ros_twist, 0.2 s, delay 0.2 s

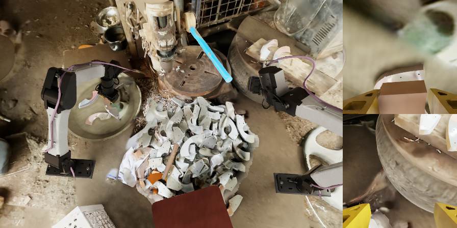R 396 -312 317, 79 -5 -61, -1 -100 6, 55. L 380 419 102, -14 26 -96, -44 -88 -17, 40. Camera -81 0 1021, 39 7 -92, 7 -100 -4

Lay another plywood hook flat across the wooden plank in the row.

right_twist: {linear: {x: -0.205, y: 0.204, z: 0.033}, angular: {x: -0.15, y: 0.07, z: 0.77}}
right_gripper: {position: 0.056}
left_twist: {linear: {x: -0.119, y: -0.163, z: 0.130}, angular: {x: -0.36, y: -0.14, z: 0.21}}
left_gripper: {position: 0.000}
